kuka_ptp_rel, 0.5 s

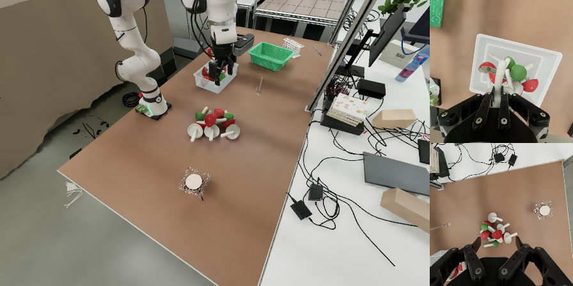R joints -12 0 6 -95 1 98 3, 566 -574 456, 5 2 -100, -15 -99 -3, 88. L joints -42 2 -28 -127 -1 125 -80, 179 47 207, -3 5 -100, 18 -98 -6, 17. Camera 851 -1144 874, -31 51 -80, 87 48 -2

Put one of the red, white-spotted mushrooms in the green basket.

L: PTP_REL {A1 0.20, A2 0.24, A3 -0.08, A4 0.30, A5 -0.15, A6 -0.40, A7 0.26}
L: GRIP(0.0)
